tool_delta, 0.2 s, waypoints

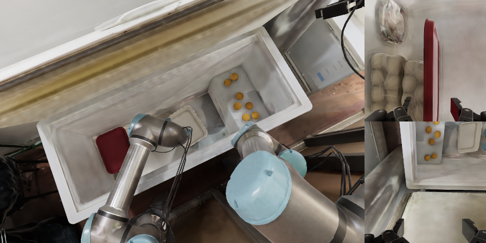R 415 489 417, -21 87 45, -90 1 -44, 88. L -357 1386 113, -90 17 -41, -16 -99 -6, 63. Camera 1551, 0 98 19, 100 0 0

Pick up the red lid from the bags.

L501500512500500500499
